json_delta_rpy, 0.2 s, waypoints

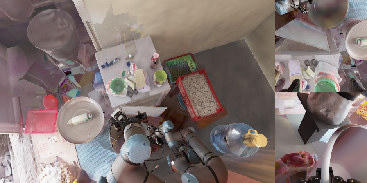R 186 76 220, -27 62 -74, 48 75 45, 15. L 368 147 908, 47 -1 -88, 2 100 0, 88. Camera 266 142 1705, 25 -9 -96, -31 -95 0

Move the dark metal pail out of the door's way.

{"right": {"position": {"x": -2.4, "y": 5.0, "z": 1.4}, "rotation": {"roll": 1.2, "pitch": -0.9, "yaw": 0.0}, "grip": 0.00}}
